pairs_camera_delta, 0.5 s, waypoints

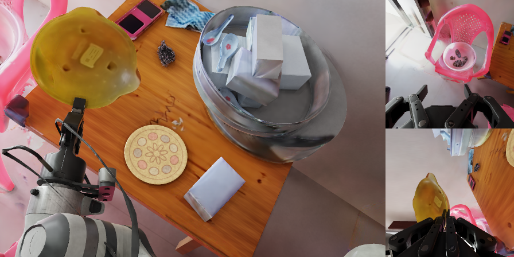R -223 -45 709, 7 -89 45, -27 42 87, 5. L -632 -188 445, -22 -1 97, 96 17 22, 88. Camera 851, 27 -43 -86

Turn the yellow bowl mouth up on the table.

R: position x=-19 y=-6 z=+68 rotation rx=-32.9 ry=-4.2 rz=+5.5 grip=-5
